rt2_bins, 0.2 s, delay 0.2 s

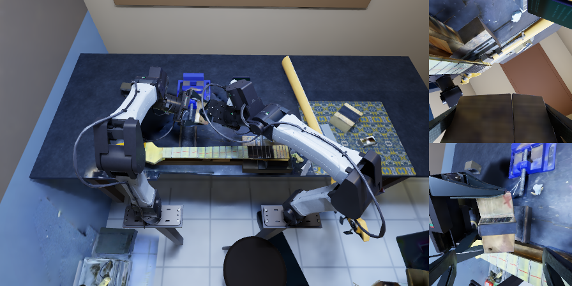R 279 37 246, 49 60 -64, 14 -77 -62, 84. L 317 77 209, 2 -89 -45, 86 -22 47, 79. Camera -178 38 873, 49 -1 -87, 0 -100 1

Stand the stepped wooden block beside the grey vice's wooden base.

0 133 134 122 126 128 131 39 128 128 128 128 128 128 97
